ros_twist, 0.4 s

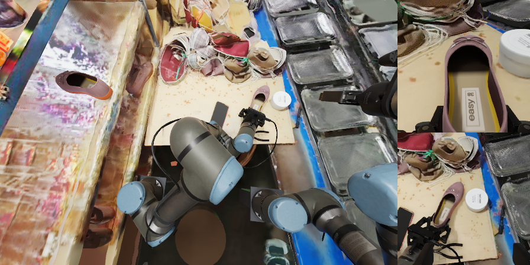R 370 -359 437, 51 3 -86, 0 -100 -3, 88. L 496 -235 38, 79 -33 -52, -39 -92 -1, 64. Camera 105 9 869, 27 7 -96, 10 -99 -5

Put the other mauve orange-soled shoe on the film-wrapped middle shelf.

right_twist: {linear: {x: 0.000, y: 0.000, z: 0.000}, angular: {x: 0.00, y: 0.00, z: 0.00}}
right_gripper: {position: 0.088}
left_twist: {linear: {x: 0.003, y: 0.107, z: 0.179}, angular: {x: -0.02, y: 0.01, z: 0.26}}
left_gripper: {position: 0.040}
